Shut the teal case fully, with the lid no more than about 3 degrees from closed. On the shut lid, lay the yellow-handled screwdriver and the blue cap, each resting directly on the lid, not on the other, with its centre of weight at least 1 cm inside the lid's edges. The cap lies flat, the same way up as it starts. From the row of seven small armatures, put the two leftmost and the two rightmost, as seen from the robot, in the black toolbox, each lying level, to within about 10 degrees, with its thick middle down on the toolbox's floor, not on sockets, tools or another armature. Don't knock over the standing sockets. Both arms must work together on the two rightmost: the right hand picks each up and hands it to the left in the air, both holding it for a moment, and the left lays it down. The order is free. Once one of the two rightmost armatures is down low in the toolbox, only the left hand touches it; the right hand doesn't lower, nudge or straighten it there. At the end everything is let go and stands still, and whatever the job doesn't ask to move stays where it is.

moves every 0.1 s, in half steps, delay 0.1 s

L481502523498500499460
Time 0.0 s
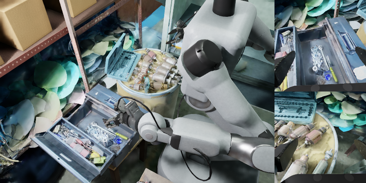C549 R545701532421558520523498597101e669663455 L470702392443559558570497571100e599657323

L464502546495500496460
L456494562494500498461e409544469
L455492564496502499480e390518444
L460496566497504497491
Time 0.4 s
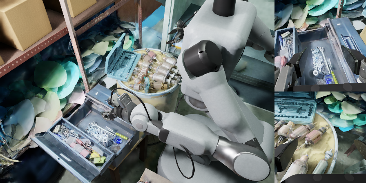C549 R545701532421558520523498597101e669663455 L463703399444562554568498573057e586662318

L459502559492502497500
L463504561491502495500e327446425
L464504561493502495500e329456456
L464500561493500495500
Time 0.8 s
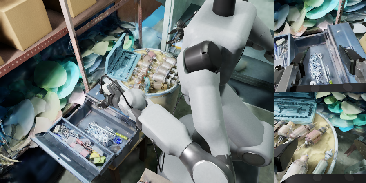C549 R545701532421558520523498597101e669663455 L454703411446566552568498573051e554656304

L468500563492496493500
L469492567491494495500e344482523
L470490570491494495500e353488539
L475486572492492493500
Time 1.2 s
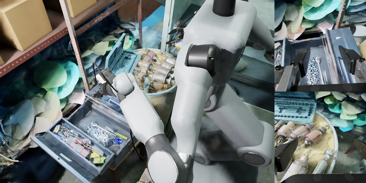C549 R545701532421558520523498597101e669663455 L449703422447571546564498577051e527652305

L477484573495490492500
L482478578495490492500e392524590
L483478575493486491500e402532604
L487476576493484491500
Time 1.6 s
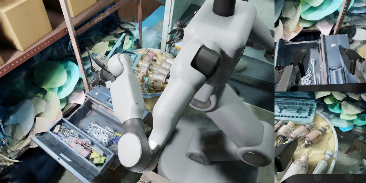C549 R545701532421558520523498597101e669663455 L445702435450578537557498582051e503656320

L492478578493484489500
L492478578493484489500e410480612
L491478576493482489500e376388586
L486476565490484492500
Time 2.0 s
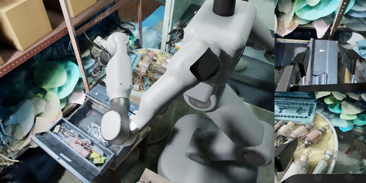C549 R545701532421558520523498597101e669663455 L445698452455586525544497590051e484659346

L485476563489486494500
L495484566493488495500
L497486567494490498500
L510496566495492496500e470432587
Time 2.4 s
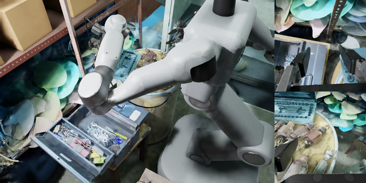C549 R545701532421558520523498597101e669663455 L445695466458589517535499594051e467637364

L510494566496494499500e480444582
L515498563
L521502563
L530506558
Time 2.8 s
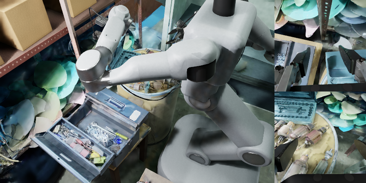C549 R545701532421558520523498597101e669663455 L449694480459590514532500595051e463628381

L532506557e501468566
L544506536e500464551
L551504517
L560512499
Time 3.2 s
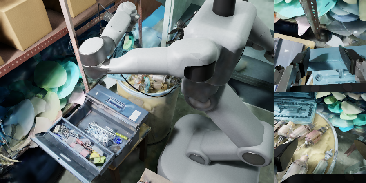C549 R545701532421558520523498597101e669663455 L457696489459590513531500595051e464624392

L563516491e500478517
L558522483e500474513
L554522482
L554532482
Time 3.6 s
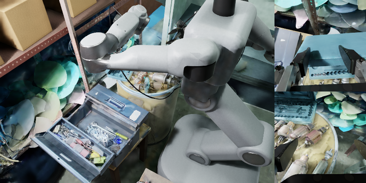C549 R545701532421558520523498597101e669663455 L468699488459590513531500595051e464622395

L551540483e502490518
L549548482e503484520
L538546484
L530548488
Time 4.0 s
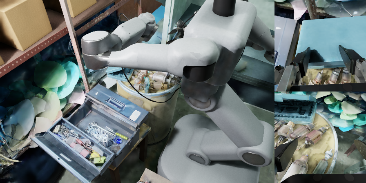C549 R545701532421558520523498597101e669663455 L478706485459590513531500595051e464620398

L525546490e503492520
L520538492e504478523
L504516495
L501516496
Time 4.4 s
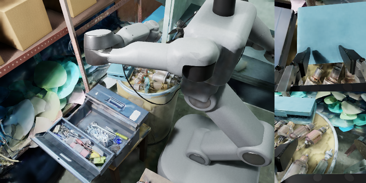C549 R545701532421558520523498597101e669663455 L483715483459590514532500595051e465620402

L503518499
L505520498e503488514
L505518498e503484516
L499512497
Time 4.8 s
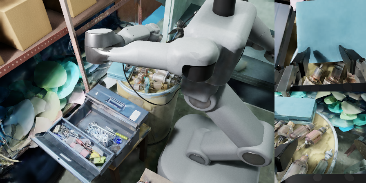C549 R545701532421558520523498597101e669663455 L484719483460590514532500595051e466619403

L499512497
L503512499
L503514499
L502510501
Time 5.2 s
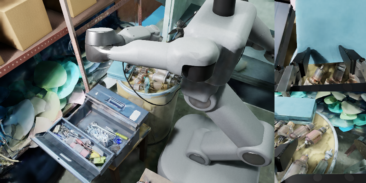C549 R545701532421558520523498597101e669663455 L484721482459590513532500595051e466619404

L503508499
L503508497
L501506496
L501506496
L501506496
L501506496
L503506497
L503506497
L501506496
L501506496
L501506496
L501506496
L503506497
L515480476
L527454455497498497500
L535458451496498494500
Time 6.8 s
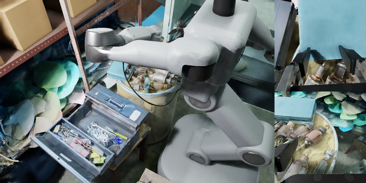C549 R545701532421558520523498597101e669663455 L485720481459590513531501595051e466619404

L535476457496498492500
L540494451495498490500
L539498453495496490500
L526498471496498494500
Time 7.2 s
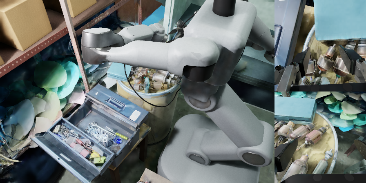C549 R545701532421558520523498597101e669663455 L493715469465593508529503596051e464616398

L522500474498498495500
L524500470496496494500e498492495
L527502467496498494500e500492496
L512498485
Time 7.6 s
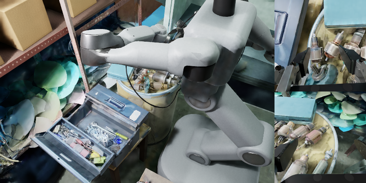C549 R545701532421558520523498597101e669663455 L499715463469595504527504596051e464616397

L511498487499500497500
L512498485497498497500
L512498485
L509498488499498497500
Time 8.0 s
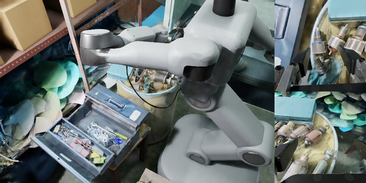C549 R545701532421558520523498597101e669663455 L501715460470595503527505596051e463615396

L509498488
L509500488
L510500489499498497500
L509500488
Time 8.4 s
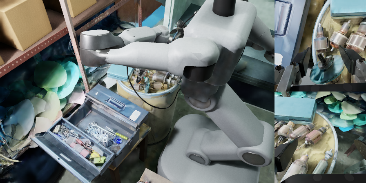C549 R545701532421558520523498597101e669663455 L503715457472596502526506596051e463616395

L507498494
L503498497
hold
hold
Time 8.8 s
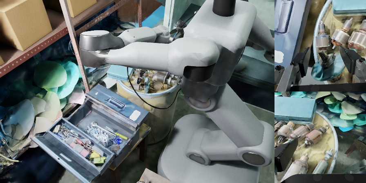C549 R545701532421558520523498597101e669663455 L503715456472596502526506596051e463616395

hold
L496518494
L489538490
L491530490
L492526493
L492530497
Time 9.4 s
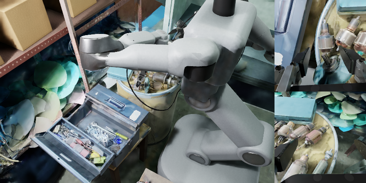C549 R545701532421558520523498597101e669663455 L502720455472596502526506596051e463618393

L492532493
L495518496
L496514499
L496516500
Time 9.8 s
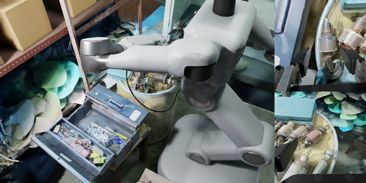C549 R545701532421558520523498597101e669663455 L501725454472596501526506596051e463621393

L496518500
L497514501
L498514499
L498514499
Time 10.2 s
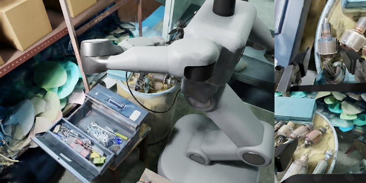C549 R545701532421558520523498597101e669663455 L501728454472596502525506597051e463622393

L498514499
L498510499
L500504500
hold
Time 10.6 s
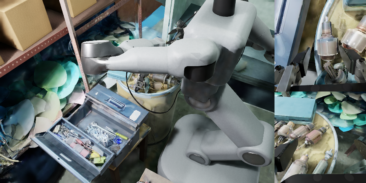C549 R545701532421558520523498597101e669663455 L500730454472596501525506597051e464623393

hold
hold
L500502506500498500460
L502502511500498500460
L499502504498498499460
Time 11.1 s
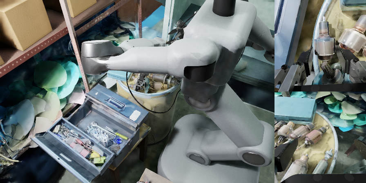C549 R545701532421558520523498597101e669663455 L501730455473596502526505597039e464623393

L497502501498500499463
L476478506500500500463
L457452512500500500463
L454414515
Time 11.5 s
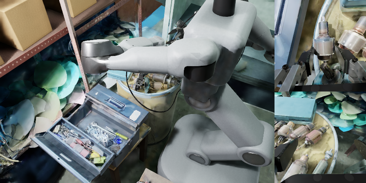C549 R545701532421558520523498597101e669663455 L500729455474596500526507596038e464623393

L468392516
L484428513
L494472511e499496491
L500496500e500508496
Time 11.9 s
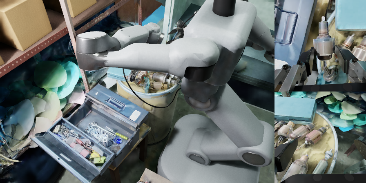C549 R545701532421558520523498597101e669663455 L494713457473596501525506597038e462613388

hold
hold
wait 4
L476502485497498503490
L452506467492498504490
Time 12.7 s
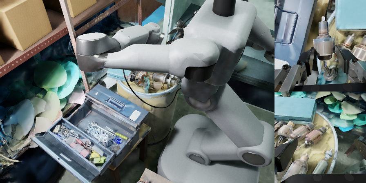C549 R545701532421558520523498597101e669663455 L493713457473596501525507597038e462614387

L439506458490496505490
L438506460492494505490
L438506460492496505490
L438506460490496505490
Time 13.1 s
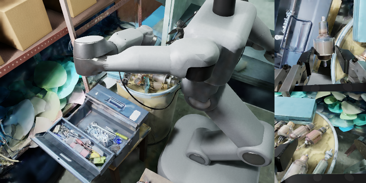C549 R545701532421558520523498597101e669663455 L484714450470595495524512596038e462613381

L437506462492496505490e501478479
L438506460491496507490e501478479
L437506457489496507490
L438506460490496505490
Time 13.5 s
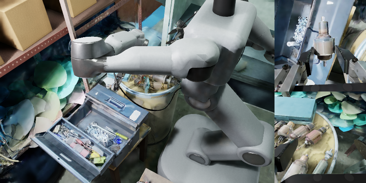C549 R545701532421558520523498597101e669663455 L471716441467594487521520596038e462609375

L436506459490496505490
L438506460492496505490
L438506460491496507490
L439506458489496507490
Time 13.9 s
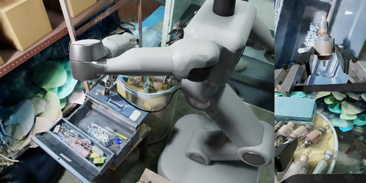C549 R545701532421558520523498597101e669663455 L459717433464591480519528594038e462608371

L439506458490496505490
L435504457492494505490e502484490
L436506459492494505490e502484494
L437506457490496505490
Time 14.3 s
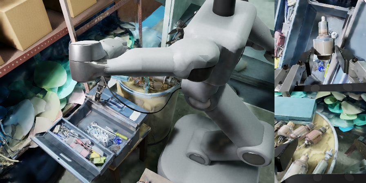C549 R545701532421558520523498597101e669663455 L447719425462589474516534593038e463607368

L441516459492496505490
L440524461493496506490
L450536462
L454544464
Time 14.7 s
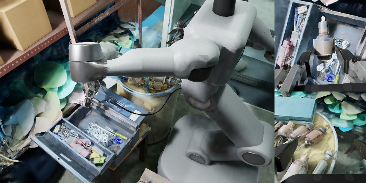C549 R545701532421558520523498597101e669663455 L435723418459586469513539591038e463607367

L459552468
L462556471
L469560476
L470562478
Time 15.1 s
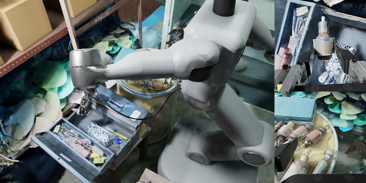C549 R545701532421558520523498597101e669663455 L428732413459586469513539591038e463611366

L473566486
L476566489
L477568492
L477568492e505556517
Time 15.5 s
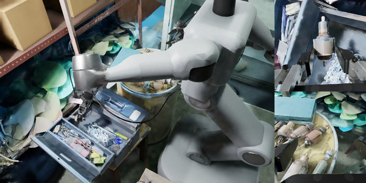C549 R545701532421558520523498597101e669663455 L422746411460586469513539591038e463619369

L480568490e508560514
L484570492
L491542497
L491534495
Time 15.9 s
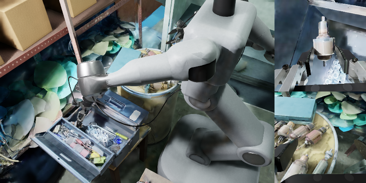C549 R545701532421558520523498597101e669663455 L419758410460586468513540591038e464629372

L491540497
L494544493
L496526494
L495518496
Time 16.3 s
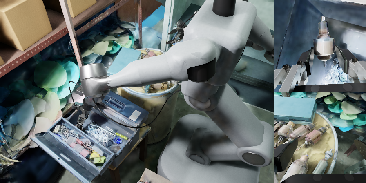C549 R545701532421558520523498597101e669663455 L418767410460586468513540591038e465634375

L494520498e508524503
L498522495e508526501
L500520496
L497514497
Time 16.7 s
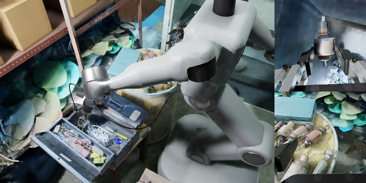C549 R545701532421558520523498597101e669663455 L418771409460586468513540591038e466638376

L496512500
L496512500
L496512499
L498510499
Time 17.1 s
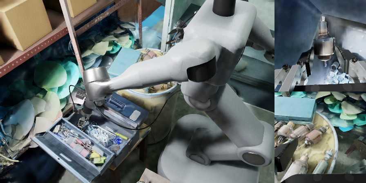C549 R545701532421558520523498597101e669663455 L417773409460586468512540591038e466640377

L498506499
hold
hold
hold
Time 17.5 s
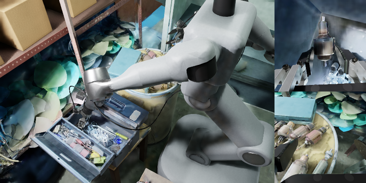C549 R545701532421558520523498597101e669663455 L417774409460586468512540591038e467640377

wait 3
L501500498498500499514
L501500498498500499509
L501500498500500500507
hold
hold
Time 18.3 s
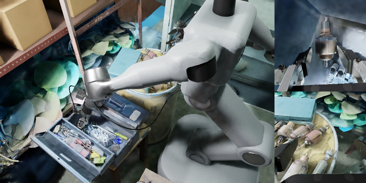C549 R545701532421558520523498597101e669663455 L417774409459585468513540591046e467640378

hold
L504462501
L507422505
L521400518507502498500
